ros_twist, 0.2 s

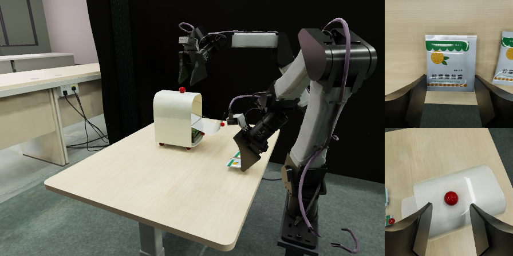R 457 11 256, 20 90 -40, 97 -22 -2, 55. L 179 138 29, 60 5 -80, 0 -100 -6, 68. Camera 23 883 419, 40 -85 -34, -91 -42 0

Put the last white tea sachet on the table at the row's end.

right_twist: {linear: {x: 0.003, y: 0.000, z: -0.001}, angular: {x: 0.00, y: 0.00, z: 0.00}}
right_gripper: {position: 0.055}
left_twist: {linear: {x: 0.001, y: 0.000, z: -0.031}, angular: {x: 0.00, y: 0.00, z: -0.01}}
left_gripper: {position: 0.062}
